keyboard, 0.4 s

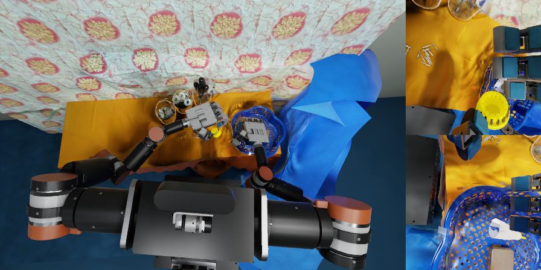R 182 1087 336, -28 94 -21, -50 -33 -80, 69, tips -99 -55 142, -119 -140 144, -92 -156 141, -64 -172 138. L 55 1005 354, 11 99 2, 60 -8 80, 18, tips -99 66 136, -100 117 136, -58 105 114, -31 117 105. Camera 1238, 0 95 31, 100 0 0

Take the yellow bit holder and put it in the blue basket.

R> a28 r30 s33 k4 q3 j9 thumb 0 1 0 L> x2
